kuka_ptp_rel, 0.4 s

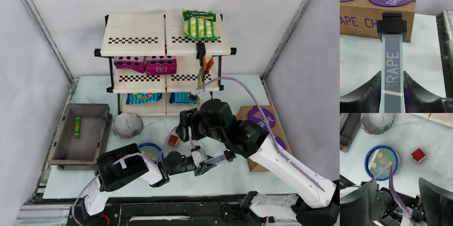R joints 48 71 79 -44 6 23, 237 -48 298, 63 54 -56, 48 -83 -27, 63. L joints -65 119 46 72 14 0, 186 -175 96, 20 -98 -1, -98 -20 1, 28. Camera -129 18 925, 56 -2 -83, -2 -100 1

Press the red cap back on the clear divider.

R: PTP_REL {A1 4.06, A2 7.61, A3 1.85, A4 0.66, A5 4.88, A6 6.35}
R: GRIP(63.6)
L: PTP_REL {A1 0.05, A2 -0.02, A3 0.04, A4 -0.07, A5 0.24, A6 -0.14}
L: GRIP(0.0)
